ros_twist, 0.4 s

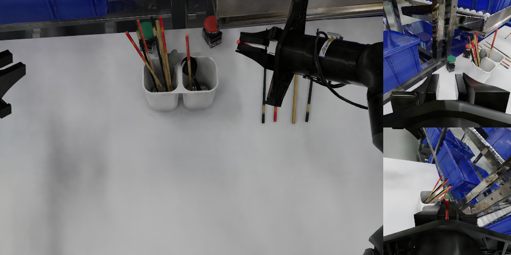R 470 -115 331, 43 74 -51, 88 -22 42, 5. L 466 276 262, 65 -63 -44, -66 -75 9, 21. Camera 108 -30 1019, 31 0 -95, 1 -100 0

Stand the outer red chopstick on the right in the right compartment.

right_twist: {linear: {x: 0.035, y: 0.089, z: 0.051}, angular: {x: 0.65, y: 0.47, z: -0.11}}
right_gripper: {position: 0.000}
left_twist: {linear: {x: 0.000, y: 0.000, z: 0.000}, angular: {x: 0.00, y: 0.00, z: 0.00}}
left_gripper: {position: 0.021}
